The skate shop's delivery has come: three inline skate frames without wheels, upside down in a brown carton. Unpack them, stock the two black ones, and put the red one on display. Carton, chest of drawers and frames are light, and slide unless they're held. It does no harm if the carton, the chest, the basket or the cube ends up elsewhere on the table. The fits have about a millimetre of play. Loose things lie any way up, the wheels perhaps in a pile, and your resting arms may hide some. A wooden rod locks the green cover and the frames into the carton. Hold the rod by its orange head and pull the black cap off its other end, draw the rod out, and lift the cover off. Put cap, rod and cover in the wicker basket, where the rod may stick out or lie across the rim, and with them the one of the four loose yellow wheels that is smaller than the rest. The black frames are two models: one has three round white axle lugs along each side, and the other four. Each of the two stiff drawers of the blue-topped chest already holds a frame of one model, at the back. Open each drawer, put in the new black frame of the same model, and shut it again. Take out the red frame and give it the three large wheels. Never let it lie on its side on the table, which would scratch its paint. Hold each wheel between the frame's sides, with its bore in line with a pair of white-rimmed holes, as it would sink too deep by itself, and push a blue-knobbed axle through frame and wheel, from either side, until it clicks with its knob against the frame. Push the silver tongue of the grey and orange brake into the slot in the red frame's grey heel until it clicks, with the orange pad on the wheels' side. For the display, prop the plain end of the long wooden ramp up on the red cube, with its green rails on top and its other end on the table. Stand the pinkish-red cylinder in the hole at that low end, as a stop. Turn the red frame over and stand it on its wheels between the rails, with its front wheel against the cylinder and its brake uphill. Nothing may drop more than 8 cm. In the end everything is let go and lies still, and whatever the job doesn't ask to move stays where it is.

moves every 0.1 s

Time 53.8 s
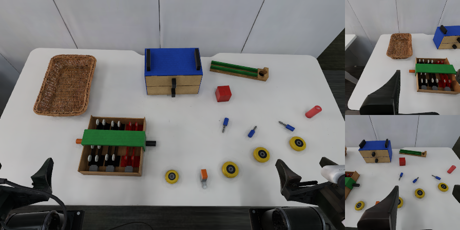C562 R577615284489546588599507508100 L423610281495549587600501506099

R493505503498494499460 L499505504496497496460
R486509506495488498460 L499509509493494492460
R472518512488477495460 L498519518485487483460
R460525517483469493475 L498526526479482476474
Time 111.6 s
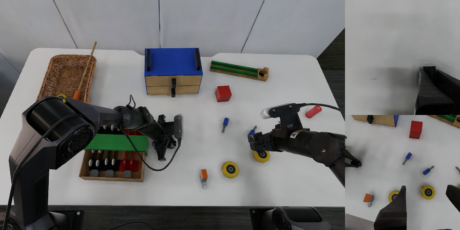C562 R571643311481584551596505527076 L507683318544590500504498400019

L500477499
L491470504499498499490
L482466510499495499490
L468455518499490500490
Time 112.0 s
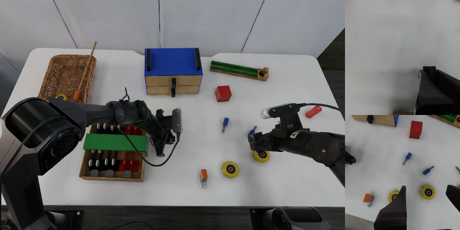C562 R571643311481584551596505527076 L505674320546589501507498400019

L456448524499487500490
L448446526499484501490
L445448526498484501490
L439463529498482501490
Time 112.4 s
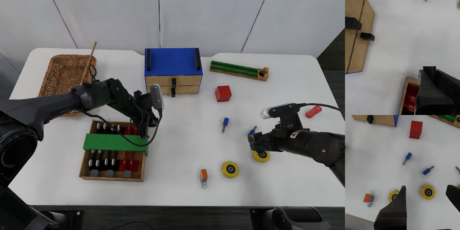C562 R571643311481584551596505527076 L488657330545589509525497403019

L435475534498481500490
L431487538499479500490
L429493539499478500490
L429495540500478500490
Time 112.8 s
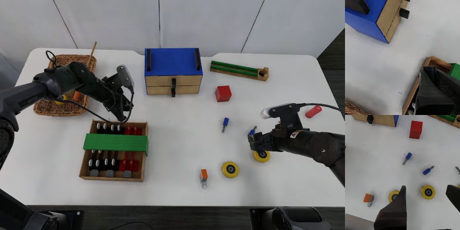C562 R571643311481584551596505527076 L465652343542589519548496413019

L429497540500478500490
L428499540499478500490
L428500539498478500490
L428500539498478500490
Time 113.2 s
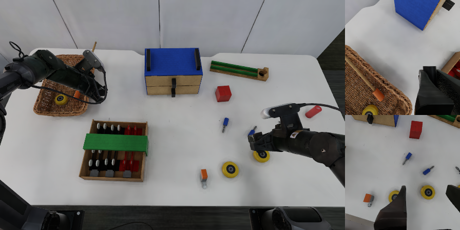C562 R571643311481584551596505527076 L440652357536589530569496428019

L429501538498478500490
L432511536498479499490
L435521534498479499490
L439535531498481499490
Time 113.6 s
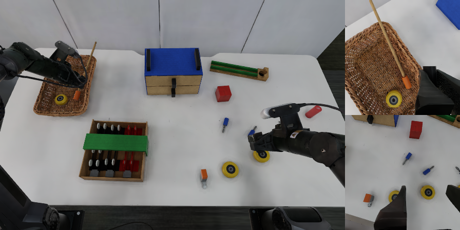C562 R571643311481584551596505527076 L420655369529589536583495445019

L443545530498482500490
L449544528499484500490
L454538526501485500490
L469527517501490501490
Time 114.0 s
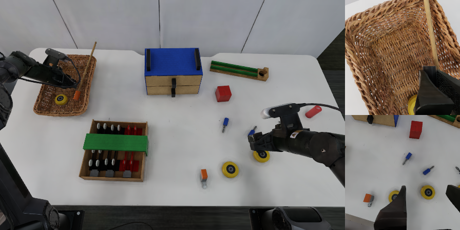C562 R571643311481584551596505527076 L402672377523590538592492462019

L481518511501494501490
L491512506501497500490
L495508504
L497504502
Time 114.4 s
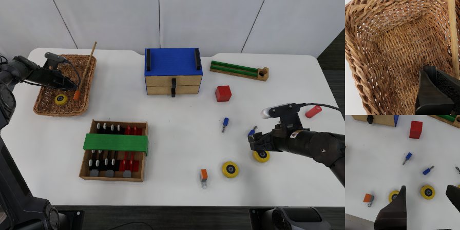C562 R571643311481584551596505527076 L399677379522590538593492465019

L497500502
L497498502
L497498501
L497499501
L497498501
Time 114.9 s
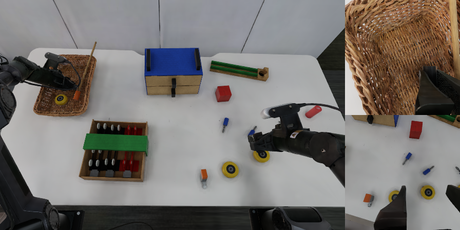C562 R571643311481584551596505527076 L399678379522589539593492465019

L497499501
L497499500
L498499500
hold
